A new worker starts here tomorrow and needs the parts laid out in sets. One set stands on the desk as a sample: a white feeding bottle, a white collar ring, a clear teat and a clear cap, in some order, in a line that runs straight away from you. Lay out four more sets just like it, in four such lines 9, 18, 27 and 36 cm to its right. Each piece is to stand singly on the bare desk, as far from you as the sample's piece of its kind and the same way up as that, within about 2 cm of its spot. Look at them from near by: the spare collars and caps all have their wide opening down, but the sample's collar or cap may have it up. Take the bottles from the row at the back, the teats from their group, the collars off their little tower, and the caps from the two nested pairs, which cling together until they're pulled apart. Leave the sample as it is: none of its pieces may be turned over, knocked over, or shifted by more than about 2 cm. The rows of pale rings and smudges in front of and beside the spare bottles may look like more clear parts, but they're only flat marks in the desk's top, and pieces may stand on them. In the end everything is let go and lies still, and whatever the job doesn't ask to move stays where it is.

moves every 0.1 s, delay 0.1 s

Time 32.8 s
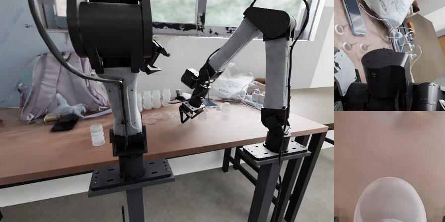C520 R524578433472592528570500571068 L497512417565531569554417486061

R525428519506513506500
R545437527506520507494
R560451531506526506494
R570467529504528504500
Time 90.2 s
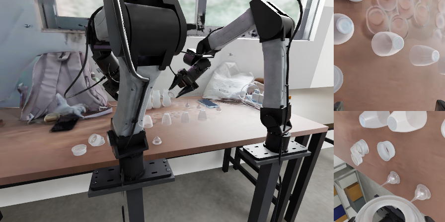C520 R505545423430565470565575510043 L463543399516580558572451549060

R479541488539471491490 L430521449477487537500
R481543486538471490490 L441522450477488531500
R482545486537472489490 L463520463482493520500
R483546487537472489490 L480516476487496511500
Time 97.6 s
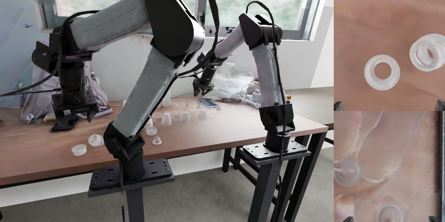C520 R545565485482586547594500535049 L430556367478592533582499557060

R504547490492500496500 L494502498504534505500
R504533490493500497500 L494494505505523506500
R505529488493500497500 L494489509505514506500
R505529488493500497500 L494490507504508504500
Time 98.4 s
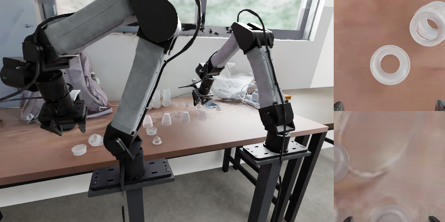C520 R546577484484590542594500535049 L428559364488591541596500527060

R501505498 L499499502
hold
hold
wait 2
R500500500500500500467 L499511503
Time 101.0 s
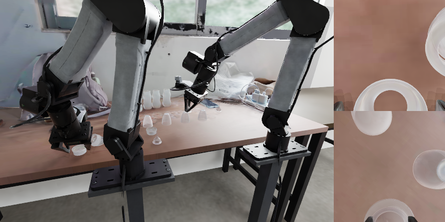C520 R520561416465591521551500586022 L426579370489590541597500526060

R476515431500481502490
R484533452501488502504
R490545471501494501500
R500545488
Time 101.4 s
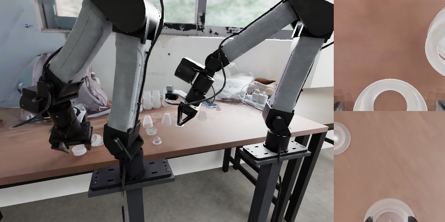C520 R511568395457590512530501595022 L426579370489590541597500526060

R505536495500501497500
R503515500
R501504500501501501490
R500500500501501501504
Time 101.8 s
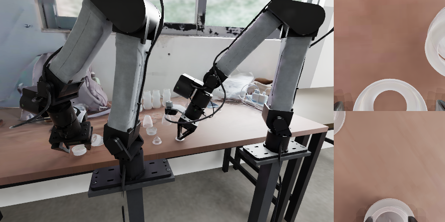C520 R512579392460591511530501596022 L427579370489590541597500526060

hold
hold
R500499500502500501532 L500500501500500500474
R500499500501500501532 L500500501500500500474
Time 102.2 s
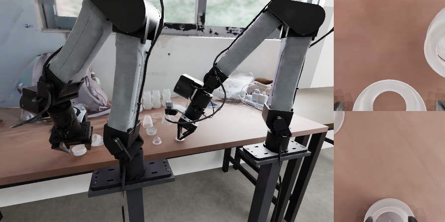C520 R512580393460591511530501595029 L427579370489590542597500525053

R500491500502500503518 L500500500500500500488
R499483501503500506500 L500500500500500500492
R498467501502500506500 L499493500501500505492
R497454501502500505500 L499485500502500509492
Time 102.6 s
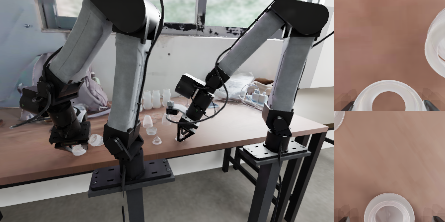C520 R513578392459590512530501595054 L427579370489590542597500525042

R496438509502502504500 L499470500502500508490
R489421520503504507500 L498458500501500505490
R494435546503510509500 L509449509501501504490
R501457570503516508500 L515439519502503507490
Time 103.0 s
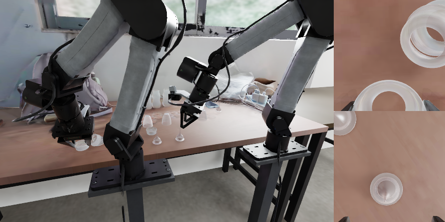C520 R515562395460591514533500594054 L431572369488590542597501525042

R512480579502518504494 L536455529501503506490
R513489578501516502494 L548473533501502504490
R513492578501515502500 L558488533500499500490
R511490580501515503500 L564499528498496496490
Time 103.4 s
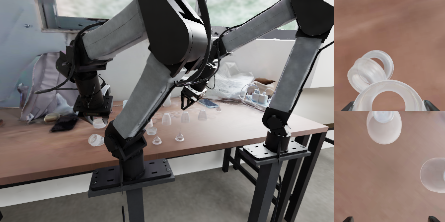C520 R520557421464589526556499583049 L446558382489587548599507510042

R510489581502516504500 L564503526496493495490
R510489582502516504500 L560502526496490496490
R512491582502516504500 L556501529497488498490
R513493583502517503500 L553498532498487499490
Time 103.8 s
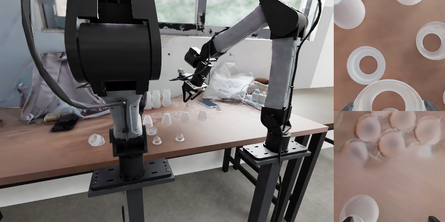C520 R525557448470589534573499568049 L473560392501589545600501496042

R515499582502518503500 L553491538501488500490
R516504582501519503500 L556486544505489500490
R515505568501517502500 L555496544506491500490
R514504555501515501500 L552507542505493499490
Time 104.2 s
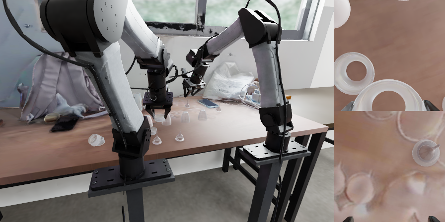C520 R529560474475588540585500553049 L496563402503592539600499495042

R509498532501509501500 L530526528504493500490
R506494519501506501500 L512539518504494501490
R504493510501503501500 L498536508503495503490
R503493510 L492534498499496505490
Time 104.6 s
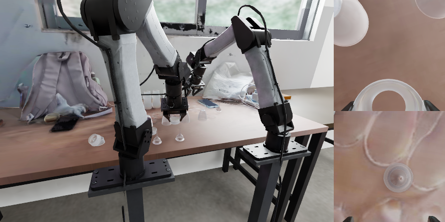C520 R531561483479588542589500545049 L508572412506590543600495498042

R504494509 L493516499500497505490
R504495509 L494505501501498504490
R504496506 L495500502502498504490
R502498504 L495500502502498503490
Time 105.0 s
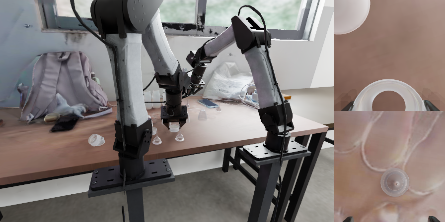C520 R532560485479588543590500544049 L508579411504591541600496499042

L495500502502498503490
L495500502502498504490
L495500502501498503490
L496500501
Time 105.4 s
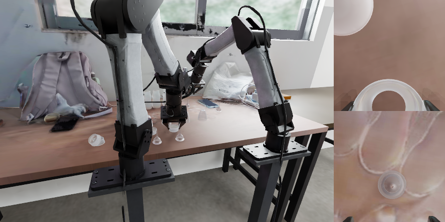C520 R532560485479588543590500544049 L507579411502591542600497500042

L498500501
hold
hold
hold
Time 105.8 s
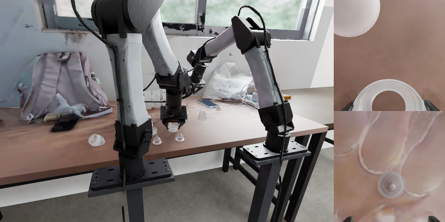C520 R532560485479588543590500544049 L506579411501590543600499501042

hold
R499512503 L500500500500501500526
R498523506 L500500500500500500526
R497541510 L500492500503500499515
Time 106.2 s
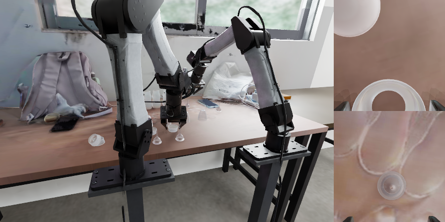C520 R532561486479587544590500544049 L506579411501590543600499501059

R497555510 L500485500505501497500
R499554504497500499500 L499469500505499497500
R501548498496500498500 L498455500504498497500
R502528495497500499500 L487446499503485491500
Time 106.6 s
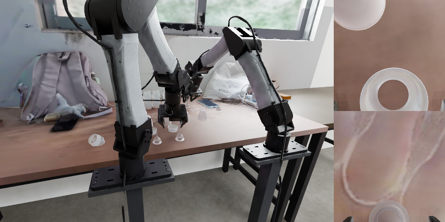C520 R530575492478587545590500543049 L505576409500591542600499501067

R502514495 L478439501505473485500
R502508494 L467452497504462480500
R502508494 L465466494503458478500
R502508494 L464479491501457477500
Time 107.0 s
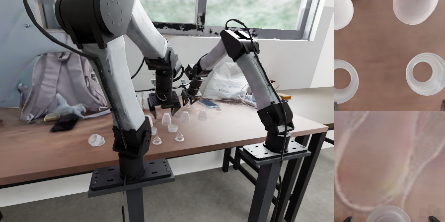C520 R530578492479587544590500543049 L494562405497591540595491529067

R502508494 L464485488501457477500
R502507495 L464489486500457477493
R501504497 L463493482499457477493
R500501498 L463497480498458477500
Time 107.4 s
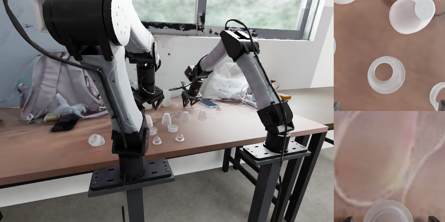C520 R530580491479588543590500543049 L479558400495592538567475570062

L464497480498459477500
L466497481498459478500
L466496483499460478500
L465493486500460479500
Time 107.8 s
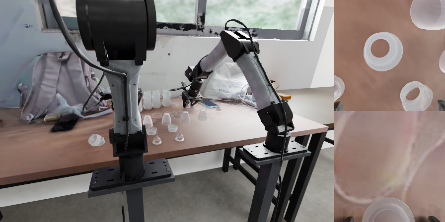C520 R531580490479588543590500543049 L464559392497595530519471594061

L464490488501460479500
L462487491503460481500
L461487492503460482500
L460487492502460482500
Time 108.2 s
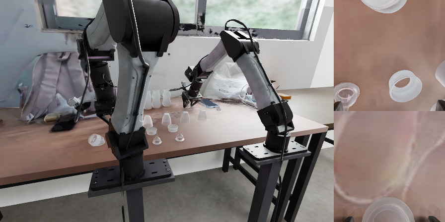C520 R531580490479588543590500543049 L450559384504597525467478592061

L458488492502460483500
L460488493502462485500
L463488493502464486500
L476489498503476491500
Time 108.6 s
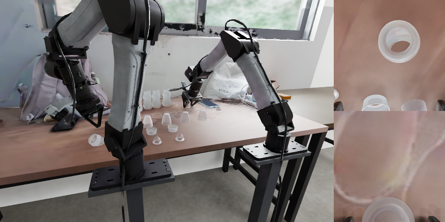C520 R531580490479588543590500543049 L437558378510596524428490569061

L486490503504487496500
L495490506504495499500
L495491506504497500500
L496492505504498500500
